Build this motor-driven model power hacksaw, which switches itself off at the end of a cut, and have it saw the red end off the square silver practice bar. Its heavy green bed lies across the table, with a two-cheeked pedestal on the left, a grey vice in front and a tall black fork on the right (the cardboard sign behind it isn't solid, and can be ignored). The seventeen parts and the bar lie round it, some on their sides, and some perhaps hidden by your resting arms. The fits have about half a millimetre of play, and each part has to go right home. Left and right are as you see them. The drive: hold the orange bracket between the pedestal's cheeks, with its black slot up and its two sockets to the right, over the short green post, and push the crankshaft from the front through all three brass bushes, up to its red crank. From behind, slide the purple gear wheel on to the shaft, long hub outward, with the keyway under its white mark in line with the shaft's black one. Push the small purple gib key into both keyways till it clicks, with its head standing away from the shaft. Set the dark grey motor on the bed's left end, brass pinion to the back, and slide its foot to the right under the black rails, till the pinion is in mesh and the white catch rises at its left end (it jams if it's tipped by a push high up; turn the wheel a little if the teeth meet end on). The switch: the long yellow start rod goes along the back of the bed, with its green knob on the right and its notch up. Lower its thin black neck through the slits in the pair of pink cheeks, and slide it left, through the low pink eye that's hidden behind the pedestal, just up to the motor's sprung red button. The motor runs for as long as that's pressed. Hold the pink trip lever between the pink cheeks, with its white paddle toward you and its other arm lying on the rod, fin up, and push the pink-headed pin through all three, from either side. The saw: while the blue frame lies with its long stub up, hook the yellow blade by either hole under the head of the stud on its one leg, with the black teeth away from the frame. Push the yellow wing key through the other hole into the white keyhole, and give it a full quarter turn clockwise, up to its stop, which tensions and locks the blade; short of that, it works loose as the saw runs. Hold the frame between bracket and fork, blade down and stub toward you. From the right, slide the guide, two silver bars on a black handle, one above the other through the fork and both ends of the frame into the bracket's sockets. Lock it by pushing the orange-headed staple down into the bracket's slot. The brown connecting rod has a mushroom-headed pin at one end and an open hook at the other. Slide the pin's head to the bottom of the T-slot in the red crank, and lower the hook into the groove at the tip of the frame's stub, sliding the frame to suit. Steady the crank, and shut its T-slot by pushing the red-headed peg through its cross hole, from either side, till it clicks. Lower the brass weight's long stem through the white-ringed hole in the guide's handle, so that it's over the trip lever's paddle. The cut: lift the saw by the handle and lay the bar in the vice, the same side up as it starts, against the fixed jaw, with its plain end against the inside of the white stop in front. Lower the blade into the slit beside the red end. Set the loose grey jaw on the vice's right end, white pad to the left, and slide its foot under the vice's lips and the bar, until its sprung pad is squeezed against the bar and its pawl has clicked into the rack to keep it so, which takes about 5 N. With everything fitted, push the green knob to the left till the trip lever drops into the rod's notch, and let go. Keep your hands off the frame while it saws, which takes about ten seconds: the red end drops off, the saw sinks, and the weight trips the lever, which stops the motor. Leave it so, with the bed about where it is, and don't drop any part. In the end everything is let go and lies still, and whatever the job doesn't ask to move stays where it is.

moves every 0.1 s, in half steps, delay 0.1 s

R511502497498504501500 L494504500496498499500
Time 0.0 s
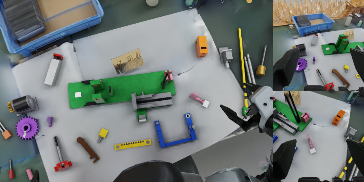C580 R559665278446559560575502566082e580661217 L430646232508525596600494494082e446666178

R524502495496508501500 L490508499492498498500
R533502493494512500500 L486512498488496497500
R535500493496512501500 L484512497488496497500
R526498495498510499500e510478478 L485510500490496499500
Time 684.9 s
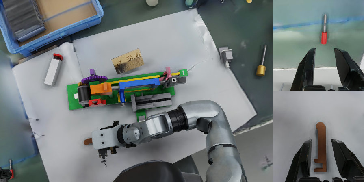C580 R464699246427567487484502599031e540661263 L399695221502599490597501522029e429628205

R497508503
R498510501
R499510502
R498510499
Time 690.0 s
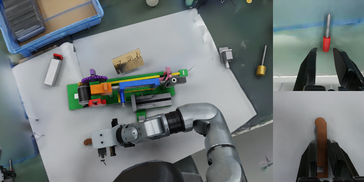C580 R463704246427567487484502599016e540662262 L399703219502599489597500523025e428631208

L499508502
L499508502
L501506502
L501504502
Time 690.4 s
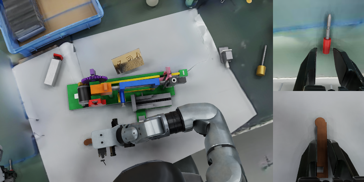C580 R463704246427567487484502599016e540662262 L399705219503599489597500523025e428632208

L499502502
hold
hold
hold
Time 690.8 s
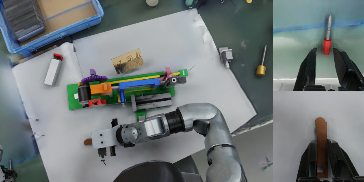C580 R463704246427567487484502599016e540662262 L399705219502599489597500523025e428632208

hold
L502500501502498501475
L502500501500498500475
L502500501500500500489
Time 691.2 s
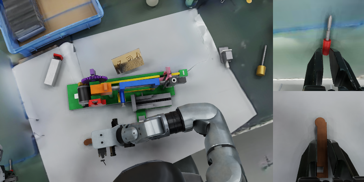C580 R463704246427567487484502599016e540662262 L399705219502599489597500524010e428632208

L501500502500500500491
L501500502500500500491
L501500502500500500491
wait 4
R500484500
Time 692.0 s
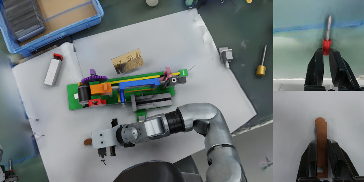C580 R463704246427567487484502599016e540662262 L399705219502599489597501524010e428632208

R500468500
R501432504506502502490
R502408509512504503490
R504404514524504505490
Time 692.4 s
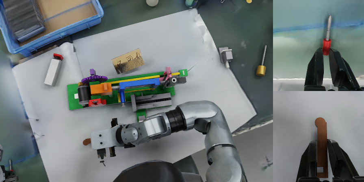C580 R464697246427567489485499599016e539660263 L399705219502599489597501524010e428632208

R509414519531506507490
R512430524539508509490
R512442524541508510490
R509452527541508508490
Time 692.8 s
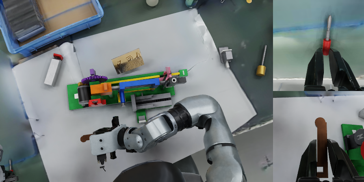C580 R465683250423564508490476597016e537656266 L399705219502599489597501524010e428632208

R509458527541508508490
R509464527541508508490
R509468527541508508490
R509472526543508508490
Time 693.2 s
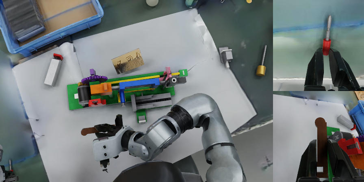C580 R467676255421555527496452588015e535654267 L399705219502599489597501524010e428632208

R511476526544506506490
R511478526544506506490e493478510
R509480526544508506490e492474512
R510484524541508508490
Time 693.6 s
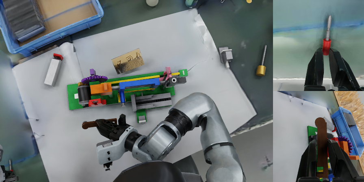C580 R468672259420544541501433574015e533653267 L399705219502599489597501524010e428632208

R510488524540508507490
R509484527543508508490
R511486528545508509490
R507492519529506506490
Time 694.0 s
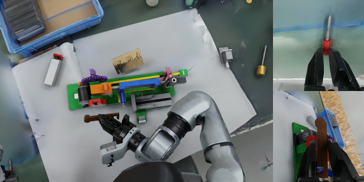C580 R470670262420529553507418556015e533652267 L399705219502599489597501524010e428632208

R507492521529506506490
R506492523532508505490
R507494521528508504490
R507496519527506506490
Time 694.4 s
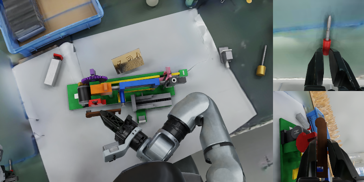C580 R471669265421517559511410541015e533654267 L399705219502599489597501524010e428632208

R507496519529506506490
R507496519529506506490
R504496514520504504490
R503498511517504505490e509518492
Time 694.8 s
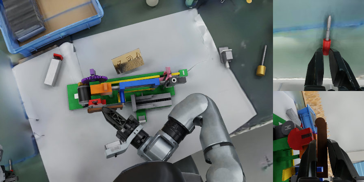C580 R472669268422506563515405527015e533655266 L399705219502599489597501524010e428632208

R503500511517504505490e512522489
R504498514522504504490
R501496513522504504490
R502500509518502503490
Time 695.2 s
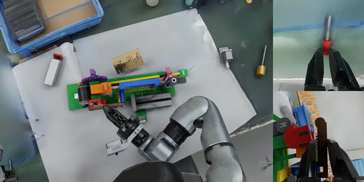C580 R473670270424498565517403516015e535657265 L399705219502599489597501524010e428632208

R502500509513502504490
R503502505510502503490e511516491
R502502507510502503490e513518489
R502500507512502503490
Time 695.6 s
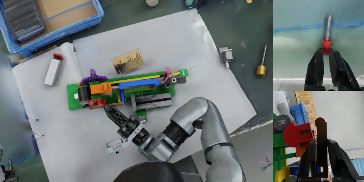C580 R473672270424495565518402512015e535659264 L399705219502599489597501524010e428632208

R500496508513502506490
R502506507510502503490
R501506504508502502490
R501504502510500503490
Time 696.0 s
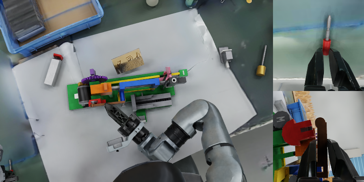C580 R474672272425490566519402507015e536660263 L399705219502599489597501524009e428632208

R501502502508500502490e509512492
R501500502506500502490e509512492
R501496502
R499492504
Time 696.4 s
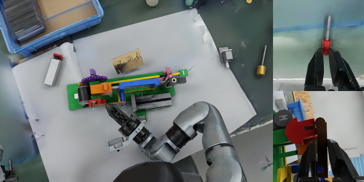C580 R474673272425489565519402505015e537662262 L399705219502599489597501524009e428632208

R499494502
R499494502
R499494502
R499494502
R499496502
R499496502
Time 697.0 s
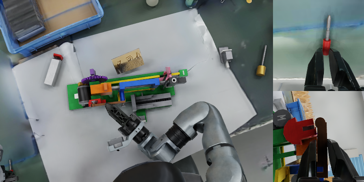C580 R474673272425488565520402504015e537662262 L399705219502599489597501524009e428632208

hold
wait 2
L500480500
L500460500
L500428494
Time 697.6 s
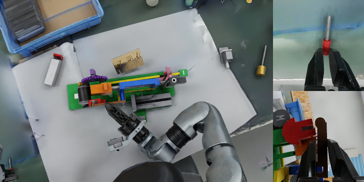C580 R474672272425487565520402504015e537662262 L399703220502600491597500524009e429631208

L500408485
L501436484
L499474483492500500491
L501498490
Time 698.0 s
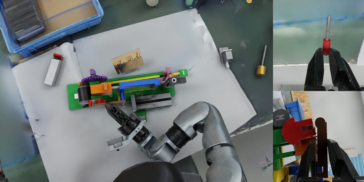C580 R474672272425487565520402504015e537662262 L399690220502600491597500524009e429626203

L497498495
L497500495
L497500495
L497500495
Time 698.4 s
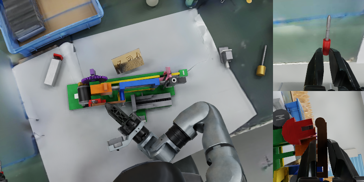C580 R474672272425487565520402504016e537662262 L399690219503599490597499524010e429626203

L499500496
L499500496
L499500496
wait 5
L504498522502512499491e500500506
L522496583509546496491e499498527
